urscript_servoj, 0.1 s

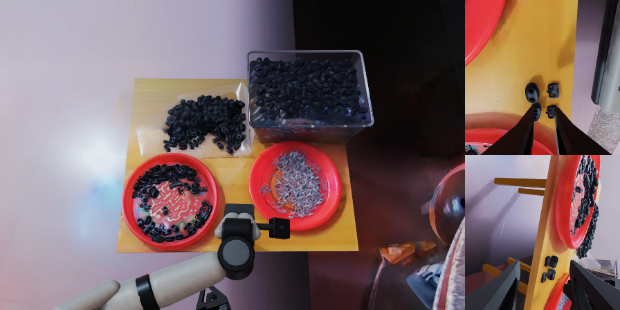R joints -17 49 -90 -124 -55 58 3, 305 -15 56, 78 33 -53, 49 20 85, 45. L joints -37 0 -66 -82 -43 65 -78, 436 -83 55, 1 -3 -100, -100 2 -1, 19. Camera 282 -76 980, 36 1 -93, 2 -100 -1
servoj([-0.2906, 0.8584, -1.5642, -2.1630, -0.9607, 1.0092, 0.0576]) # right
rq_move(127) # right
servoj([-0.6378, -0.0055, -1.1483, -1.4337, -0.7556, 1.1422, -1.3662]) # left
rq_move(202) # left

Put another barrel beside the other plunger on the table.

rq_move(128) # right
servoj([-0.7076, 0.2318, -1.1214, -1.5514, -0.7031, 0.7934, -1.3923]) # left
rq_move(177) # left
